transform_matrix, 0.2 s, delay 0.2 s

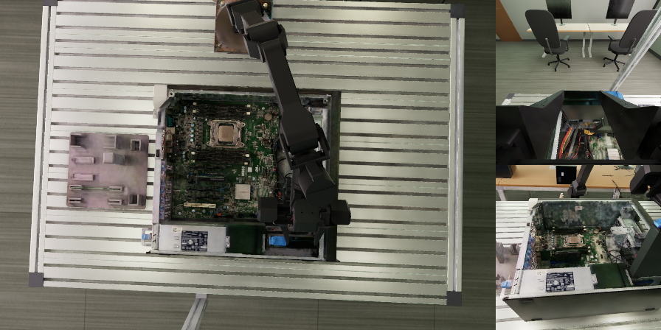R 581 85 326, 86 -8 -50, -10 -100 -1, 60. Camera 467 -20 1399, -5 0 -100, 6 100 0
matrix: 0.499 -0.099 0.861 0.581 -0.057 -0.995 -0.082 0.085 0.865 -0.008 -0.503 0.326; gripper: 0.060

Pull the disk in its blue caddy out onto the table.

matrix: 0.440 -0.102 0.892 0.572 -0.050 -0.995 -0.089 0.085 0.897 -0.005 -0.443 0.360; gripper: 0.086
